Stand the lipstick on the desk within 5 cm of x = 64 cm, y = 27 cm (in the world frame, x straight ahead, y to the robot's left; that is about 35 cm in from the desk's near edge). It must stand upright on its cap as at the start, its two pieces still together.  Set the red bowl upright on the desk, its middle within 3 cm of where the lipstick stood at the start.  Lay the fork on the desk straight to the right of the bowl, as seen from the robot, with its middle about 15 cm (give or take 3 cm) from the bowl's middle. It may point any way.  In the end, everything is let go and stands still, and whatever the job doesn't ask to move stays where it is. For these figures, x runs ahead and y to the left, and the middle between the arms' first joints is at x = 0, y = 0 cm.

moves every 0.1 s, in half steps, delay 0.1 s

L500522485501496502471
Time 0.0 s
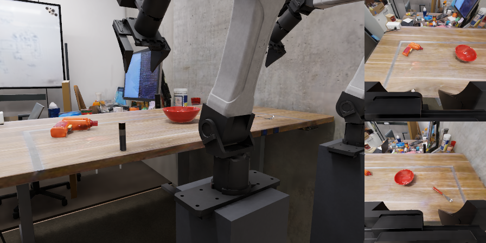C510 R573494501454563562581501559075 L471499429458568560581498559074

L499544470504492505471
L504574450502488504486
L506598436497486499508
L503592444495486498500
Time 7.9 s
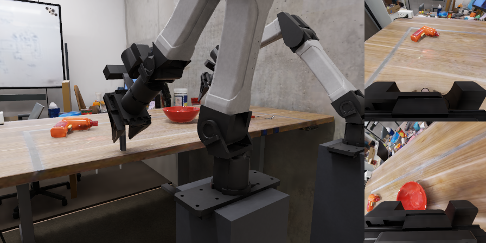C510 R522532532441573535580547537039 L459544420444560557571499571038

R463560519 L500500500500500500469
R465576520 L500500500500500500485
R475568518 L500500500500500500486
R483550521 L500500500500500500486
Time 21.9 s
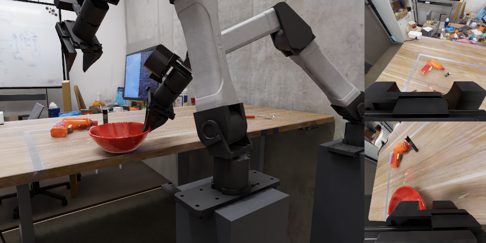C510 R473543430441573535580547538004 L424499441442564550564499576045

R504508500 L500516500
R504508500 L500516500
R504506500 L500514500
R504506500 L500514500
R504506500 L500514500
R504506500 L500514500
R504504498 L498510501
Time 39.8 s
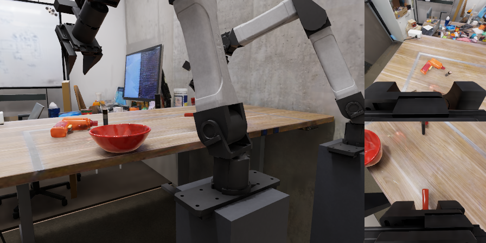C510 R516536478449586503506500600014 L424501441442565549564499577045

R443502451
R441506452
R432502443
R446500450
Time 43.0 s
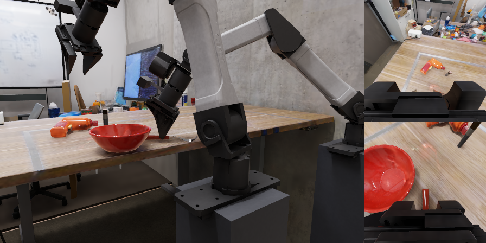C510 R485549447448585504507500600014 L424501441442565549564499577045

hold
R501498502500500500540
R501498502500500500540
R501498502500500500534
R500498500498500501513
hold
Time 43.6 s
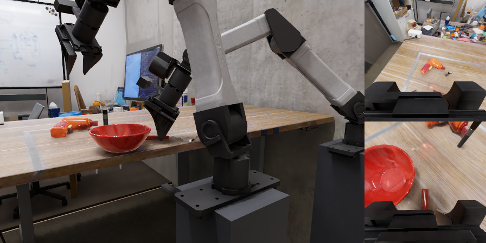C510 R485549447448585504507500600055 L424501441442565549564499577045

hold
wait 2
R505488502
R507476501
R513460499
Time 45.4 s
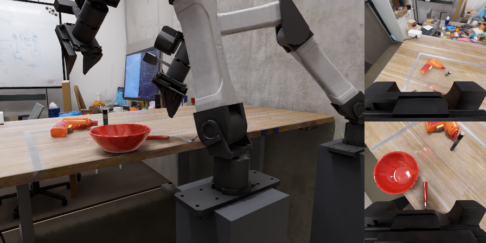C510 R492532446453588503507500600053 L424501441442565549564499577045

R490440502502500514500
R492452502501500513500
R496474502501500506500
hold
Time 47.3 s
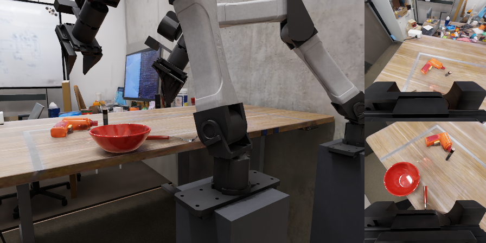C510 R491522446447585504507500600053 L424501441442565549564499577045

R502506499
hold
hold
hold
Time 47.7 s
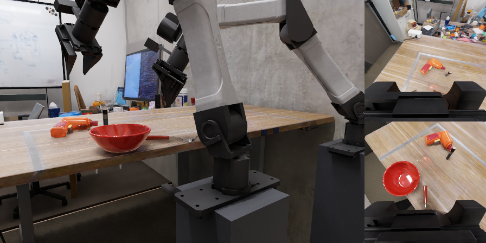C510 R491523446447585504507500600053 L424501441442565549564499577045

done
